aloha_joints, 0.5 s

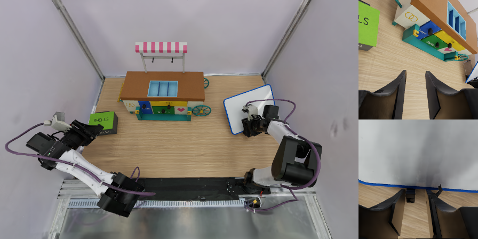R joints -17 83 42 -23 -20 -37, 289 -357 31, 49 21 -84, 41 -91 2, 33. L joints 62 52 52 -54 64 6, 211 378 244, 92 -20 -34, 9 -74 66, 28. Camera -116 13 863, 51 2 -86, -1 -100 -2
[1.087, 0.901, 0.909, -0.940, 1.123, 0.102, 0.32, -0.298, 1.453, 0.724, -0.394, -0.348, -0.644, 0.38]

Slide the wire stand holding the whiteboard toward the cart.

[1.087, 0.901, 0.909, -0.940, 1.123, 0.102, 0.32, -0.288, 1.454, 0.686, -0.371, -0.338, -0.621, 0.00]
